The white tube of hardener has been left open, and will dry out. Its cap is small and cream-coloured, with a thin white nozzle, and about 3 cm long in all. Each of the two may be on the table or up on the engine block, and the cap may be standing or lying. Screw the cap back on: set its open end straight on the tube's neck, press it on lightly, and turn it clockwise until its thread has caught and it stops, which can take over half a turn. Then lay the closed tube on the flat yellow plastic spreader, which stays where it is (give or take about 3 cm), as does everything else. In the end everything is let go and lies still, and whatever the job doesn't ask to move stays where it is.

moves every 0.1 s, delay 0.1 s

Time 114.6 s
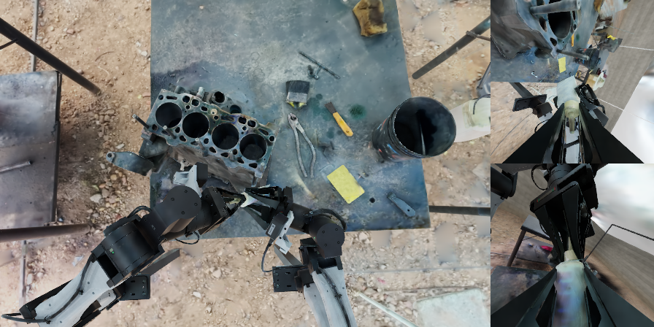C581 R495661255407490536536445575035 L492651257576560526555420523021

L500501500554543519490
L500501499555544519490
L499500499555545519490
L499500498556545520490
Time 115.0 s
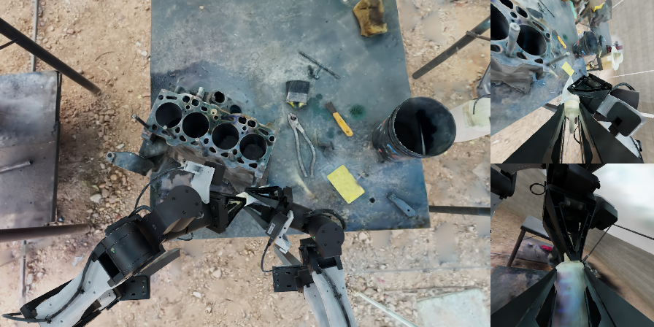C581 R495661256408490537536444575035 L494650257575562525566436460021

L500500498556546520490
L499500498557546520490
L500500500500500500490
R500500499497499501490 L500500500500500500490
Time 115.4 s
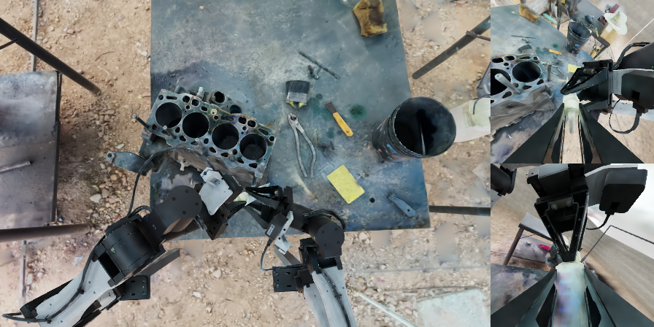C581 R495660256408489538537442573035 L495649256573563526554469421021

R500501498496499501490 L500500500497498499490
hold
L500499500507506502490
L500499500513511504490
